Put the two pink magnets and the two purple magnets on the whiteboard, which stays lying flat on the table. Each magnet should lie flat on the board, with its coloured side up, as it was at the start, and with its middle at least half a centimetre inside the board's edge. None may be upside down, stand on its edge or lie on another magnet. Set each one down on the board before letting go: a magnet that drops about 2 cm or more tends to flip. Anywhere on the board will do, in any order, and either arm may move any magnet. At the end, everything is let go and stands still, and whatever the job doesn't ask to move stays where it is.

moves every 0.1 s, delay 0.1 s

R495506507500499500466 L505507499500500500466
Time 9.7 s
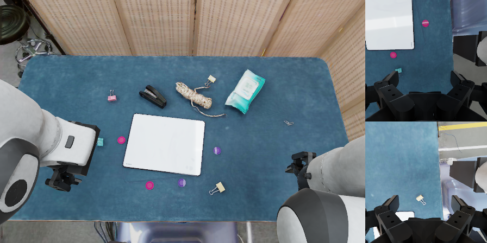C569 R565639258501600496487496401085e549551144 L439637276500600498485498401085e425551159

R490512513500497500466 L510514498500500500466
R484522522500495500470 L517525496500500500470
R478530529500494501479 L523535496500500500480
R477534530499494501488 L525538496500499499490
R476537531499494501500 L525541496
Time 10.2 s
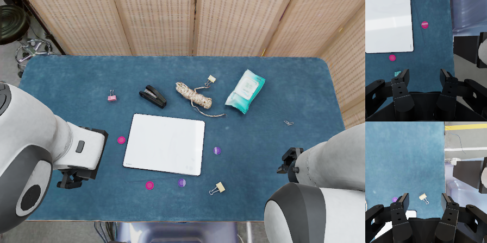C569 R561643263502600498492498400052e550549149 L443641275499600498483498401051e425550160

R476538531499494501500 L525543496
R476538533499494502500 L525544496
R476539533499494502500 L524545495
R476540534499493502500 L524546495
R476541533499493501500 L524546495
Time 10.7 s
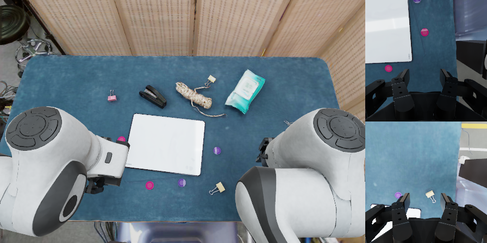C569 R554655273502600499499499400051e552544164 L451655273499600499483498401051e426548166

R476542533499493501500 L523547496
R477544532499493502500 L523548496500499499500
R478544532499493502500 L522548496
R479546531499492502500 L521549496
R480546530499492501500 L521549496
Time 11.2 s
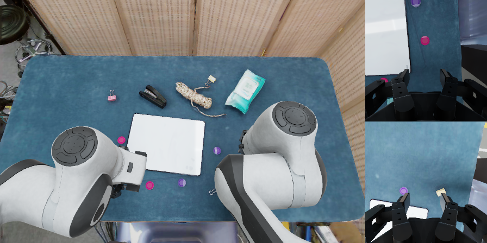C569 R546669283502600499507499400051e552543183 L458670272499600499483499402051e428545176

R481547529500492501500 L520549496
R482548528500491501500 L520549496
R483550528500491500500 L519550495
R484550527500491500500 L519551495
R485552526500491500500 L517551496500498499500
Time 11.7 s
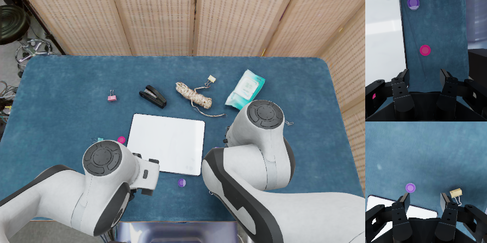C569 R540684292500600500515500401051e551546202 L464686270499600500482500402051e433543192

R486551523500491500500 L515549496
R488547520500492500500 L512544496
R491539517500493500500 L509536497
R493533514500494500500 L507530499
R495528511500495500500 L506524502
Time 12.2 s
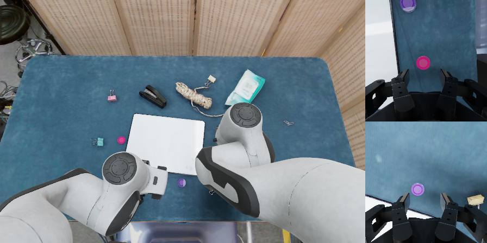C569 R536698298500600500522500403051e551553218 L468700268500600500483500401051e439545210

R497524509500495500500 L505521503
R498521508500496500500 L503518504
R498519507501496500500 L502517503
R499515506501496500500 L501513503
R500514505501497500500 L501513502
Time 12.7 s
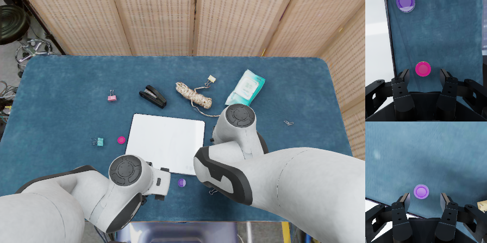C569 R534705299500600500525500403051e550557224 L469705268500600500483500401051e440547218

R500514504 L502513502
R500515504 L502514502
R501515504 L503513501
R501513504 L503511501
R501510504 L503509501
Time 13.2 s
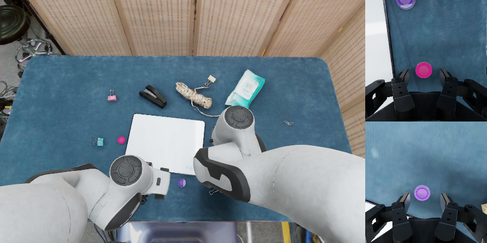C569 R534707300499600500525500403051e550558226 L469707269500600500483500401051e441548221

R501508504 L502507501
R501507504 L502506501
R501506503 L502505501
R501506503 L502505501
R501506502 L502505501
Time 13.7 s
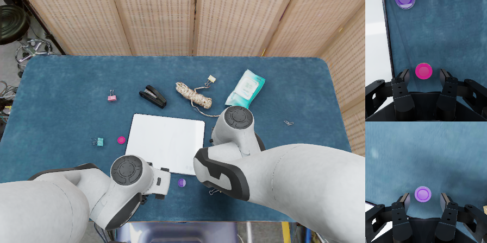C569 R534708300500600500525500403051e550559227 L469708269500600499483499401051e441549222

R501505502 L502505500
R501505502 L502505500
R501504502 L502505500
R501504502 L502504500
R501504502 L501504501
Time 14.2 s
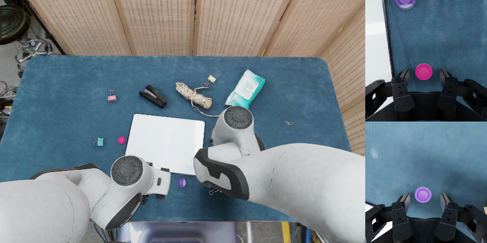C569 R534709300500600500526500403051e550559228 L469708269500600500484500401051e441549223

R501504502 L501503501
R501504502 L501503501
R500504501 L501503501
R500503501 L501503500
R500502501 L501504500
L501503500
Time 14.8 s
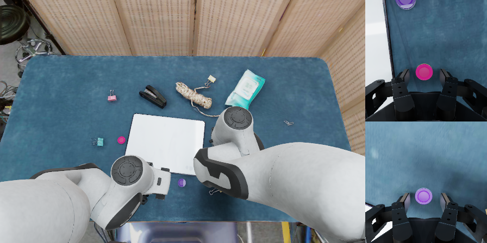C569 R534710301500600500527500404051e550559228 L470709269500600500484500401051e442549223

L501503500
L501503500
L501502500
L501502500
L501502500
L501502500
L501502500
L501502500
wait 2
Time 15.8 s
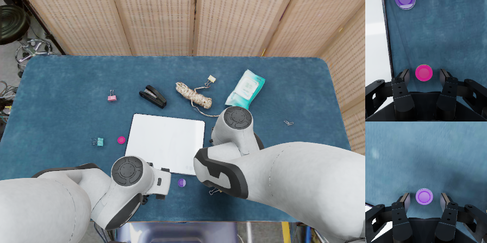C569 R534710301500600500527500404051e550560228 L470709269500600500484500401051e442549224

hold
hold
hold
hold
R500500499500500500460 L500500500500500500460
R500500499500500500460 L500500500500500500460
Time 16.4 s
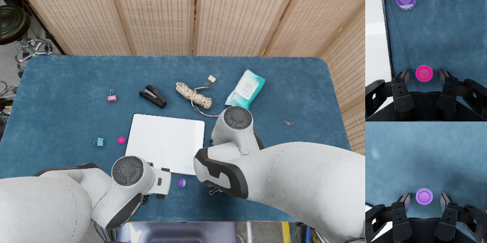C569 R534710301500600500527500404047e550560228 L470709269500600500484500401047e442549224

R500500499500500500460 L500500500500500500460
R500500499500500500462 L500500500500500500463
R500500499500500500472 L500500500500500500472
R500500499500500500473 L499500500500500500472
R500500499500500500473 L499500500500500500472
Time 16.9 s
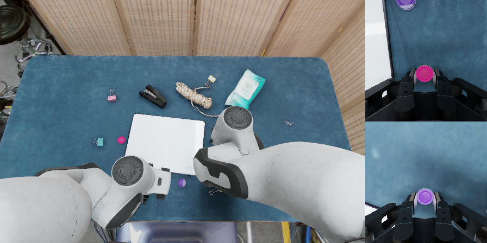C569 R534710301500600500527500404027e550559228 L470709269500600500484500401028e442549224

R500500499500500500473
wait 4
R498494500 L499494502
R497488500 L499487503
R483485503500496500490 L494484517
R470482505500493500490 L489481530
R471483505499493500490 L488483528
R467486505498491499490 L486487533
R468489505498489499490 L486491533
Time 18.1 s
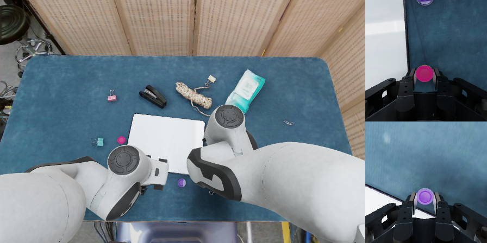C569 R527707302499600502533502406027e548559228 L468706277501600502485502401028e440549224

R468492506498487499490 L487494533
R472494505498489499490 L488497530497501500490
R476498505497490499490 L490501525497501500490
R480501505497491499490 L492504520497501500490
R483503506497492500490 L494505516497502500490
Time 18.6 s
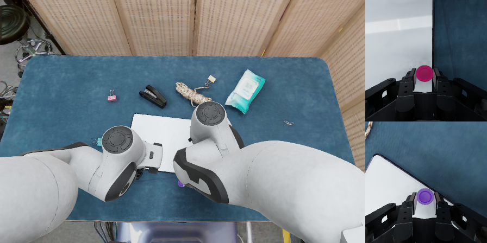C569 R516705304500600502546502411027e545559228 L464704289500600503485503401028e438550226

R485503505497494500490 L495505513497502500490
R488503505497495499490 L496503512497502500490
R490501504498496499490 L496502509497502500490
R492503503498497499490 L496503506497502500490
R494505503498497499490 L497505503497501500490
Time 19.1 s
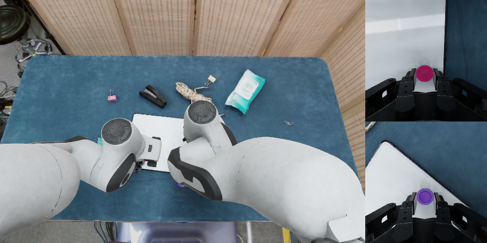C569 R512706305500600502552502415027e544561230 L463706294501600502485502401028e438552231

R496507503498497500490 L497507502497501500490
R497506503498498500490 L498507501497501500490
R498504503 L499504501
R498501504 L499502502
R498500504 L499499502
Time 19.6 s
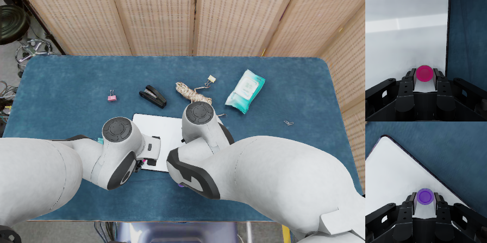C569 R511708305500600501555501416027e543562231 L462708294500600501486501401028e438553233

R498500504
R498500504
R498500503
R499500502
R499501500
hold
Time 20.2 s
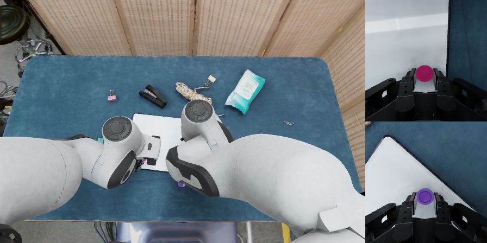C569 R510708306500600501555501416027e543563232 L462708294500600501485501401028e438553233

hold
L502499499
L503499498
L503499498
L502499499
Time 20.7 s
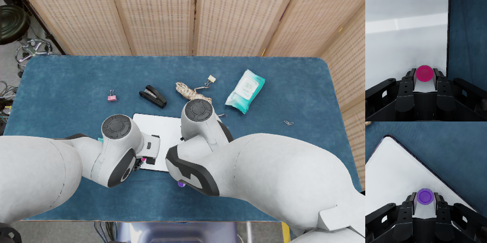C569 R510708306500600501555501416027e543563232 L461708295500600499484500401028e438553233

L502499499
hold
R501500499499500500524 L501499499500500500523
R501500499499500500524 L501498499500500500523
R500491496499496500524 L501492500500500500523
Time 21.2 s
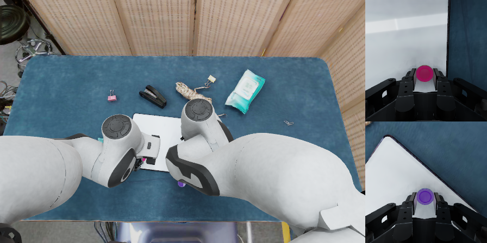C569 R510709306500600500555500416031e543563232 L461708295500600499484499401032e438553233

R499482495500492500515 L500486500500500500515
R495475483501486500507 L492479506501500500505
R493470471501482500500 L484474512
R496472470502485499500 L484476511
R497476461502484499500 L477480516
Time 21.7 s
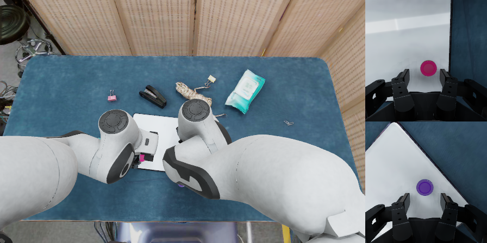C569 R507706302499600499566500425051e544561230 L459705297500600499484499401051e437552232

R498480455502483499500 L473485519
R500484459502485499500 L475489517
R499487457502484499500 L472495521
R498490456503482500500 L469500523
R498491463504485501500 L474503520
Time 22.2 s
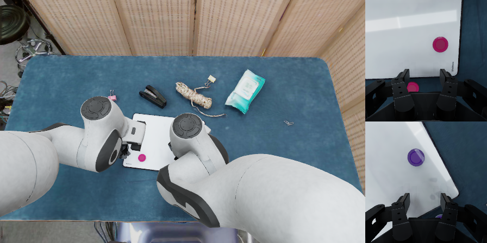C569 R502703288500600497582498442051e544556223 L449700306500600500484500401051e433552231

R498495463504485501500 L477510519
R500498466504485501500 L482514516
R500500468504486501500 L486515514
R501498475504490501500 L490513511
R502500481504492500500 L494512509
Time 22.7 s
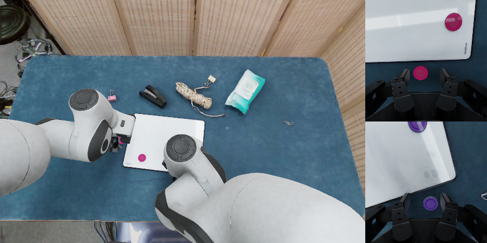C569 R500705277500600497590499457051e543554219 L441703311500600500484500401051e431554236

R502501486504493500500 L496511507
R502502489504493501500 L498510506
R502503491504495501500 L498509505
R502504492503496501500 L498508505
R502506495503497501500 L498508505
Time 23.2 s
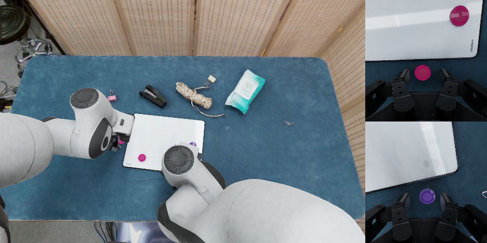C569 R499707272501600498594498466051e542554219 L440707312501600498484498401051e431557239

R502507497503499501500 L498508505
R502508498503500501500 L499509505
R502507499502501501500 L499507504
R501504499502502502500 L499505504
R500501500503502502500 L499502504
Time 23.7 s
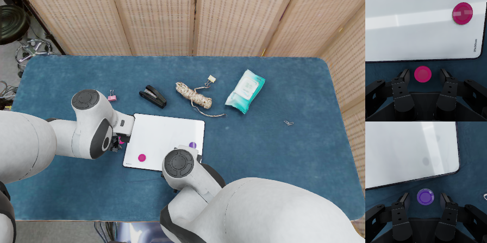C569 R499710271501600498595498469051e542555221 L440709312501600497485498401051e430558241

R500499501503502502500 L499501505
R501498501503502501500 L499500505
R501498501503502501500 L499500504
R501498501503502501500 L499501504
R501498500503502501500 L499501503
R500498500503502501500 L499501503
R500498500503502501500 L499501503
R500498500503503501500 L499501503
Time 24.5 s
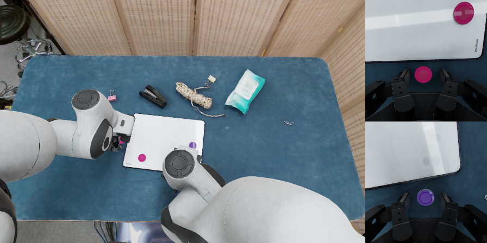C569 R499710271501600498595499469051e541556221 L440709312501600498485498401051e430558242

R501498500503503501500 L499501503
R501498501503503501500 L499501502
R501497501503503501500
R500497500503503501500
R500497500503503501500 L501500498
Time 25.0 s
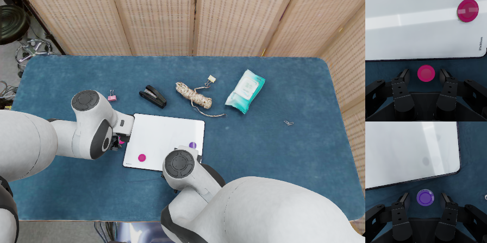C569 R499710271501600498595498469051e541556221 L440710314501600500484500401051e430558242

R500497500503503501500 L501499498
R500497500503503501500
R500497500503503501500
R501498499502502501500
R502498498
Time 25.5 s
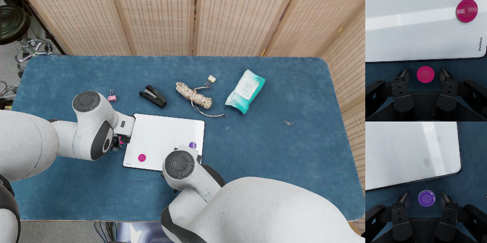C569 R499710271500600499595499468051e541556221 L440710313500600500483500401051e431559242

R502497498
R502497499
R502497499
R502497499
R502497499501500500460 L500498499500500500460
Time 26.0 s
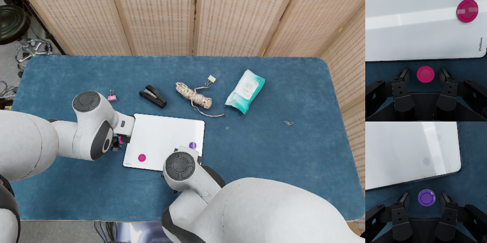C569 R499711271500600500595500467051e541556221 L440710313500600500484500401051e431558242

R502497499501500500460 L500498499500500500460
R502497499501500500460 L500498499500500500460
R503497499500500500463 L500497499500500500464
R504495498500501499471 L500498500500500500472
R504495498500501499473 L500498500500500500472
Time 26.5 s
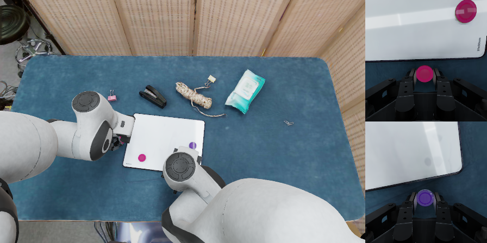C569 R499710271499600500595501468027e541556221 L440709313500600500484500401028e431558242

R504495498500501499473 L500498500500500500472
R504495498500500499473 L500498500
R504495498 L500498500
R504496499
R503496499
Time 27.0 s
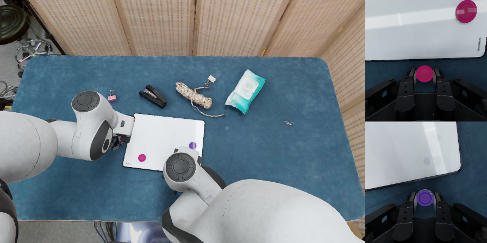C569 R499710271499600501594501467027e541555220 L440709313500600500484500401028e431558241

R503497499
R503492500 L501495498
R503486500 L501489499
R505482511 L511485497
R507480520 L521483495
R510484530 L531486493
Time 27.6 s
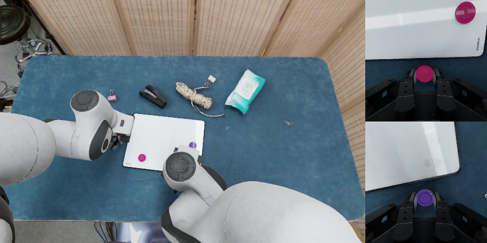C569 R499708272499600502594501466027e541554219 L440707314500600501484501401028e431557240

R509489535 L536491492
R507495534 L533496492
R504499528497498500490 L526499493
R502505523496498501490 L519503494
R501509519496498501490 L514505495
